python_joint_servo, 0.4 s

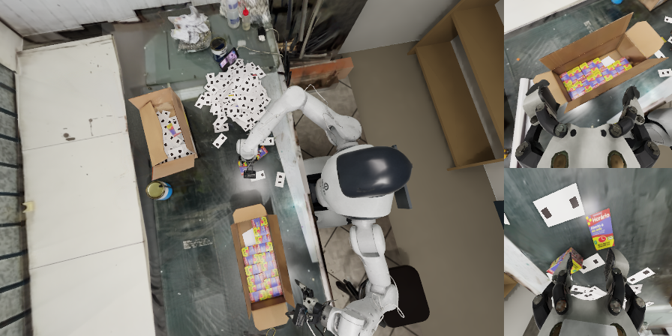R joints 22 -48 -28 -86 -3 -38 62, 466 -211 73, 2 14 -99, 99 -15 0, 61. L joints 114 -29 -162 -117 -9 -19 -80, 356 442 347, 75 -32 -58, -40 -92 0, 120. Camera 475 48 1388, -2 -17 -99, -99 12 0
right.servo_j([0.380, -0.841, -0.483, -1.502, -0.059, -0.657, 1.076])
right.gripper.move(0.061)
left.servo_j([1.985, -0.514, -2.824, -2.042, -0.149, -0.323, -1.390])
left.gripper.move(0.120)

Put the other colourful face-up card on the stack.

right.servo_j([0.271, -1.000, -0.423, -1.258, -0.286, -0.996, 0.906])
right.gripper.move(0.062)
